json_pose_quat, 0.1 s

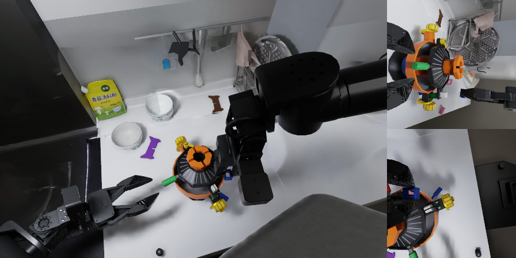R 335 -67 223, 1 -1 -100, 17 99 0, 21. L 372 140 167, 25 -93 -25, -97 -26 0, 43. Camera 143 81 766, 54 -15 -83, -26 -97 0
{"right": {"position": [0.335, -0.067, 0.223], "rotation": [0.006, 0.084, 0.996, -0.003], "gripper": 0.021}, "left": {"position": [0.372, 0.140, 0.167], "rotation": [0.373, 0.628, -0.482, 0.484], "gripper": 0.043}}

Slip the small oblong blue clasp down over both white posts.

{"right": {"position": [0.329, -0.049, 0.226], "rotation": [0.006, 0.028, 1.000, -0.002], "gripper": 0.000}, "left": {"gripper": 0.042}}
